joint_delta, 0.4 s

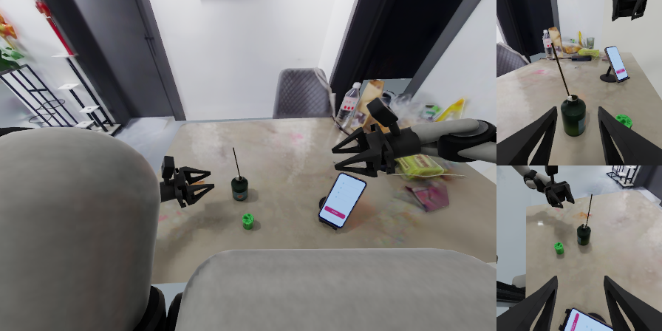R joints -91 94 -99 -120 56 -8 -51, 355 -158 268, 20 83 -53, 97 -23 1, 56. L joints -40 81 -83 -100 59 -56 -43, 383 178 153, 35 -93 -4, -94 -35 -2, 49. Torso joints 560. Base. Camera 64 58 543, 70 0 -72, -1 -100 -1

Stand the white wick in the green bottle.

done
